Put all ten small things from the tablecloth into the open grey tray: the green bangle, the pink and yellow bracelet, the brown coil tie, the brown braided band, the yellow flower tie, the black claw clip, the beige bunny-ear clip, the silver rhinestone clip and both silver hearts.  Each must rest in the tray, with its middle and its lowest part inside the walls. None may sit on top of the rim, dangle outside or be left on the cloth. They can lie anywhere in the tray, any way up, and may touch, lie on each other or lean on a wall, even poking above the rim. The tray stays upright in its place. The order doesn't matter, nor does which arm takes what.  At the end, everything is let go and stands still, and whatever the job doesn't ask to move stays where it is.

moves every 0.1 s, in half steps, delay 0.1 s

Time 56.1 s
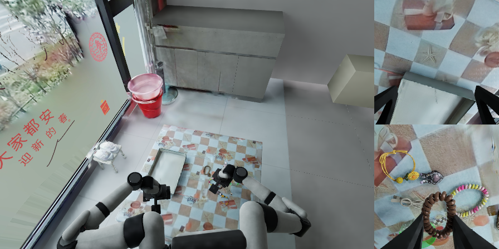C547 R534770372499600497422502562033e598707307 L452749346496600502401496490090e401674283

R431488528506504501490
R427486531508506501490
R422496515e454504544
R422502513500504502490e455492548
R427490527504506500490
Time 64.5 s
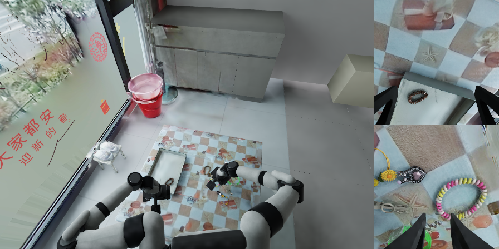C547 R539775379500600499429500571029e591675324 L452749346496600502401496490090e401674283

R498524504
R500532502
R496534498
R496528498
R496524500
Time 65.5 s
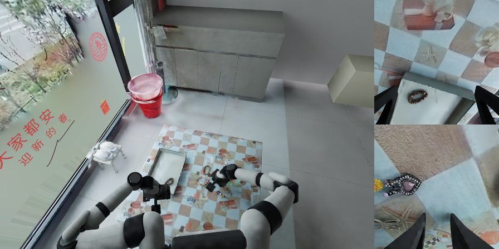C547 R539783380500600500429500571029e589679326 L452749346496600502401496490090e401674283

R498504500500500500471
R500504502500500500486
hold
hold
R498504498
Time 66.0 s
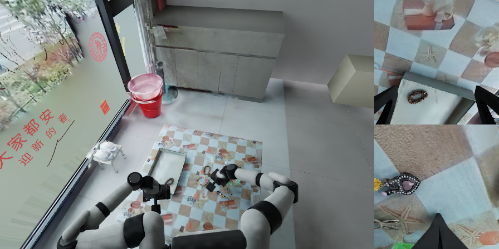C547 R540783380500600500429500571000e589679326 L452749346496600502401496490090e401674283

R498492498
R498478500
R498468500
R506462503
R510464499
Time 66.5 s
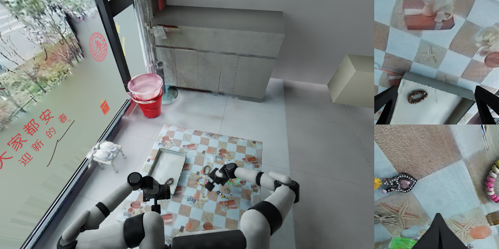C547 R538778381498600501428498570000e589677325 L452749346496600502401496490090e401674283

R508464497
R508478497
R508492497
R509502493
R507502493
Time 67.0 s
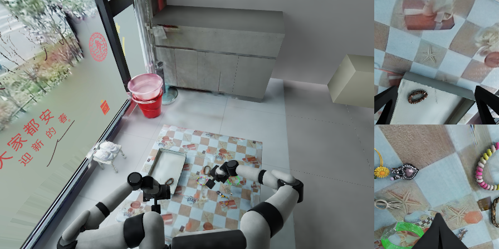C547 R538773381498600501428498569000e591673324 L452749346496600502401496490090e401674283

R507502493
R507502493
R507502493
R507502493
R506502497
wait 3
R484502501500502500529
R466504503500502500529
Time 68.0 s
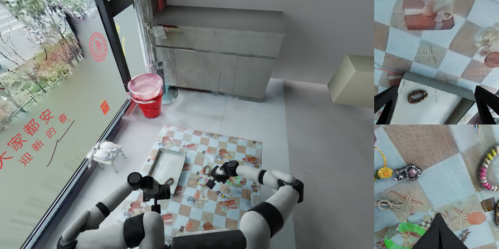C547 R539773381500600501430499571007e590674325 L452749346496600502401496490090e401674283

R439506504500500502522
R423508503498498502505
R427512503
R433512508
R451522506
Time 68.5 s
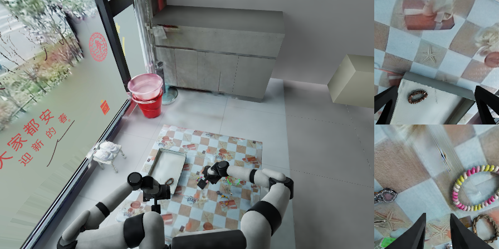C547 R523776381499600499430500571028e583679330 L452749346496600502401496490090e401674283

R466530503502500500500
R486532503
R492530503
R495522506
R491514505
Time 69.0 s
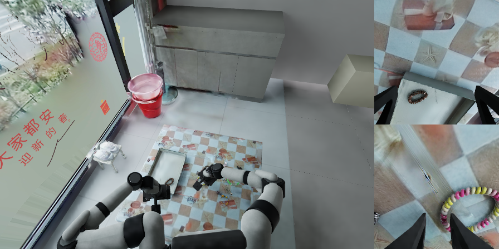C547 R521783381501600498431502572028e580684331 L452749346496600502401496490090e401674283

R489506507
R489504507
R491502507504498502471
R493502507504498502471
R493502505502498502486
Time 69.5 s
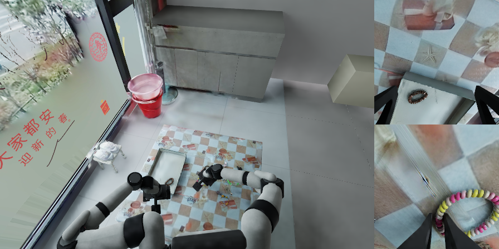C547 R521783381500600499431501572006e579685331 L452749346496600502401496490090e401674283

R494502503502498502495
R494502503502500502495
R494502503502500502495
R494490503
R494478503
R494468503
R499460506
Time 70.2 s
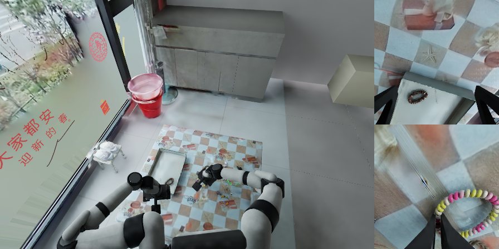C547 R519781381499600499430500571006e580683331 L452749346496600502401496490090e401674283

R501462506
R501462506
R500476504
R502490504
hold
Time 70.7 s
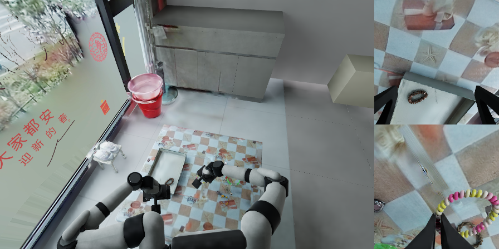C547 R520774382499600499430500571006e580679331 L452749346496600502401496490090e401674283

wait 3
R479488506500502500495
R457476512502506500495
R434470518504508502495
R426472519502506504495
R426482517502506504495
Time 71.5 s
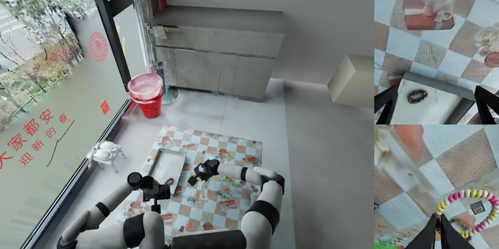C547 R511770384499600500434499575006e576680334 L452749346496600502401496490090e401674283

R430488518502508502495
R428494515500506502495
R426498517502506502495
R426502515502506502495
R426500515502506502495
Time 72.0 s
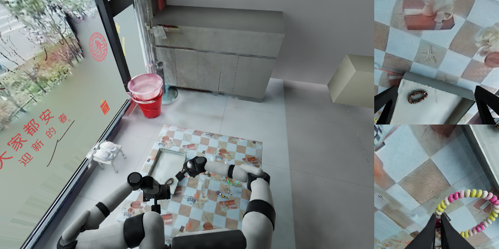C547 R493768390497600501441497581006e562684338 L452749346496600502401496490090e401674283

R426498515502506502495
R426498515502506502495
R426500515502506502495
R424500515502506502495
R426510513502506504495
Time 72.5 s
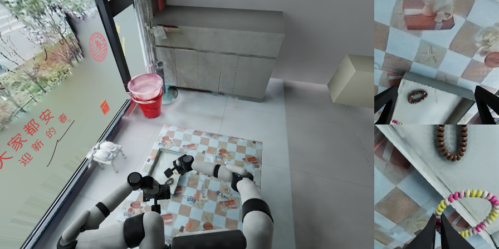C547 R479768394497600502447496585006e548688340 L452749346496600502401496490090e401674283

R429518511502506504495
R447536507
R460544502502502502495
R474544500
R484538499
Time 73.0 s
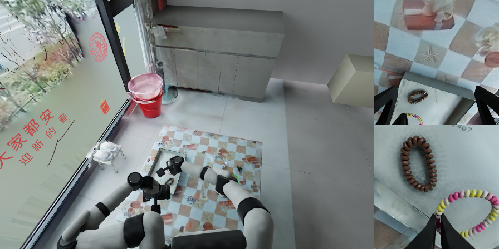C547 R469777396496600502452497587006e534692339 L452749346496600502401496490090e401674283

R490524501
R490516501
R490506503504498502514
R490500503502498502514
R492498503502498502511
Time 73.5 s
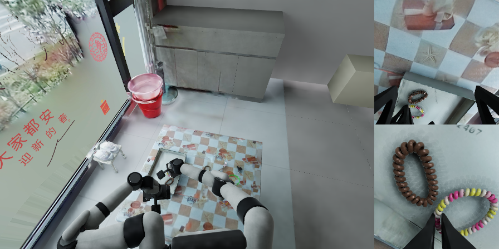C547 R469781396496600502452497587017e531694338 L452749346496600502401496490090e401674283

R492498503
R492498501
R492500501
R494500501
R492486501
R494474503
R496456504
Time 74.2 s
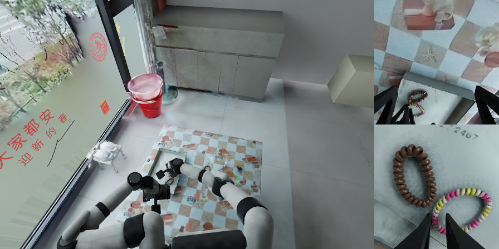C547 R467778395494600502451495587018e533693338 L452749346496600502401496490090e401674283

R504446504
R503440506502500498540
R503440506502500498540
R502464504502498498530
R504488504502500498511
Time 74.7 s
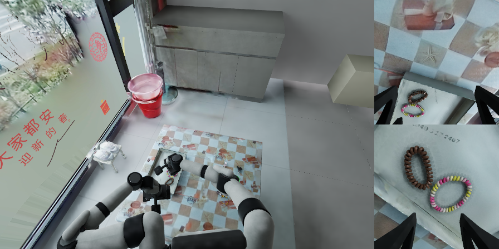C547 R467765396494600504450494587060e536689340 L452749346496600502401496490090e401674283

R504502498
R504504498
hold
hold
hold
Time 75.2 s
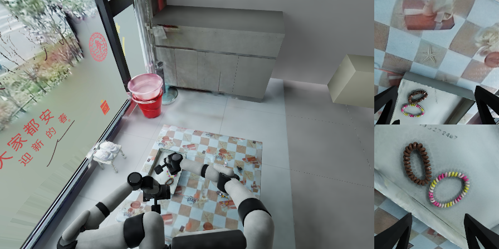C547 R468766397495600504451494587061e537688340 L452749346496600502401496490090e401674283

R500502500500498500500e502502500
R505504507500494502500e508504501
R515506513500488502500e518506502
R528506523502484502500e528508503
R540508528504480502500e536510501
R550510529504476502500e542512502
R558512529506472503500e546512500
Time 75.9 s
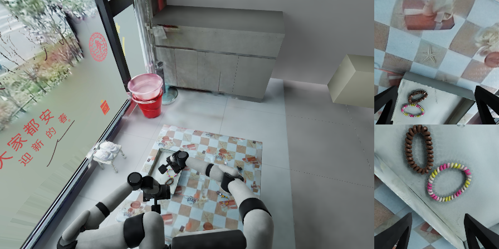C547 R475767401491600503435491576061e545690340 L452749346496600502401496490090e401674283

R568514528506470501500e548514498
R578514525506470499500e551514497
R586516522504468496500e551514495
R593516517505468494500e551512493
R596518509503470492500e551510491
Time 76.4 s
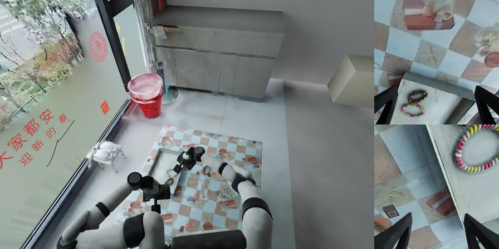C547 R493770406491599505418490556061e556693339 L452749346496600502401496490090e401674283

R598516503503470492500e549510488
R597514499501470492500e545508488
R595512497501474490500e541504490
R583512494499478490500e535504489
R569508492499482492500e527504490
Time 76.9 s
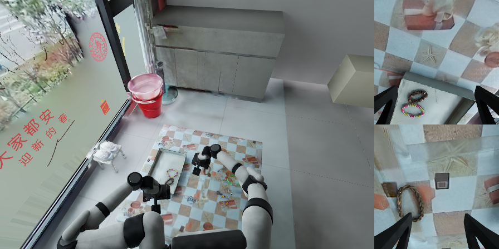C547 R516773405497600503406496534061e566694337 L452749346496600502401496490090e401674283

R553506495501486494500e521502494
R534504497500492496500e513500495
R514502499e504502498
hold
hold
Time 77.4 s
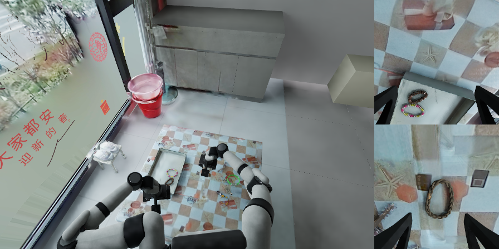C547 R523774404500600502404499528061e570695336 L452749346496600502401496490090e401674283

hold
hold
R498514504498502500500
R495526508496508500500
R492534503496510502500
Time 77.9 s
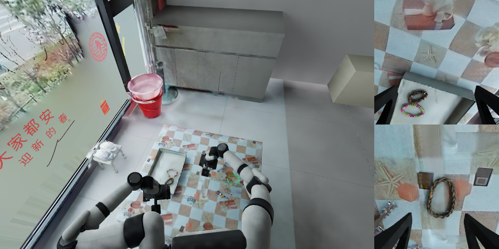C547 R525777405501600501405501531061e568696336 L452749346496600502401496490090e401674283

R484532499496506504500
R490526499
R492520501
R490516499
R490512499
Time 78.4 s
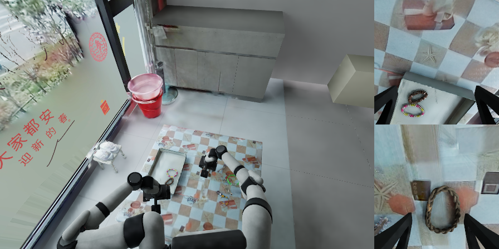C547 R524783405501600499406501534061e564698337 L452749346496600502401496490090e401674283

R490508499
R492506501
R492502499500500502460
R494502499500500502460
R494502499500500502460
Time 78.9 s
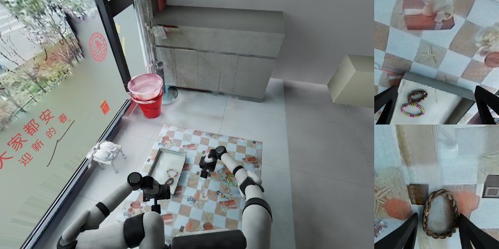C547 R524784405500600499406501534040e563698337 L452749346496600502401496490090e401674283

R494500499500500502461
R494500499500500502461
R494500499500500502461
R494488499
R494476499
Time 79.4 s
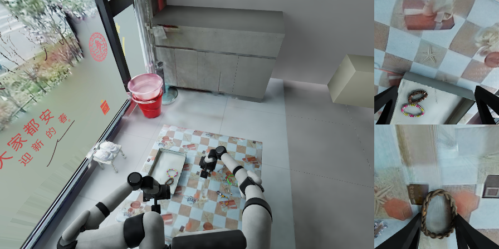C547 R523783405499600499406500534039e563698337 L452749346496600502401496490090e401674283

R498466500
R506464505
R507462507
R506462505
R504474502
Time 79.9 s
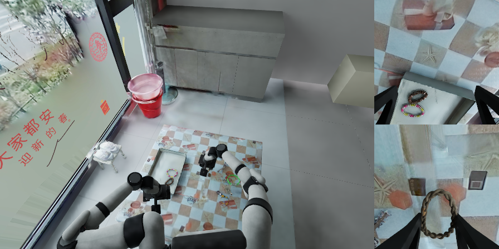C547 R522775405498600499406499533039e567696337 L452749346496600502401496490089e401674283

R506490503
R504498500
hold
hold
hold
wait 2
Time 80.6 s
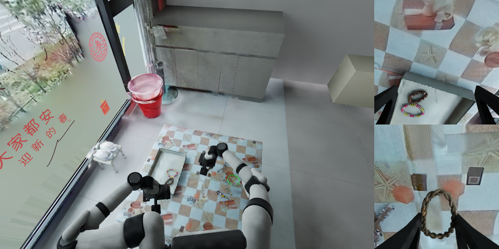C547 R522774405499600499406499533039e568695336 L452749346496600502401496490089e401674283

hold
hold
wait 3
R480488494500508502490
R457474490502516504490
R439470484502516504490
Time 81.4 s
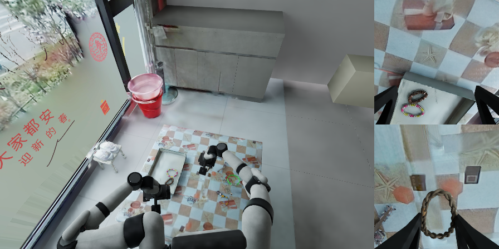C547 R517770404498600500409498541039e568695336 L452749346496600502401496490089e401674283

R435476482500514504490
R438488480500516504490
R432494480499516506490
R422500475499514506490e476504504
R420502475499516506490e471502507
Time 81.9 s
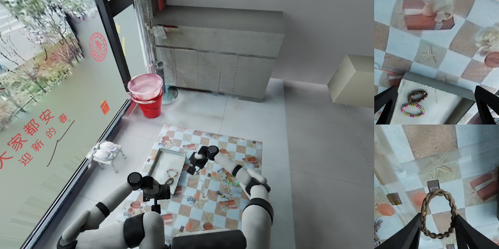C547 R504768400497600500416497554039e567696336 L452749346496600502401496490089e401674283

R419496482501516506490
R415488490503516508490
R415494482503514508490
R418500478501514506490
R422502479501514506490e455506504
